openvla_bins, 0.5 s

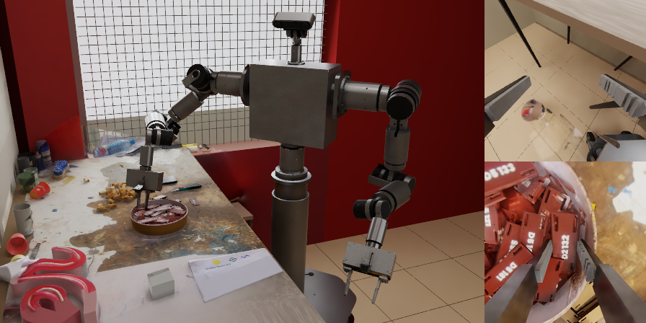R -410 184 1880, -10 99 6, -94 -12 32, 28. L 354 403 1383, -36 85 -39, -88 -17 45, 78. Base. Camera 874, 0 -94 -34

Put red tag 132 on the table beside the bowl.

125 110 106 142 131 123 59 128 128 128 128 128 128 254 128 128 128
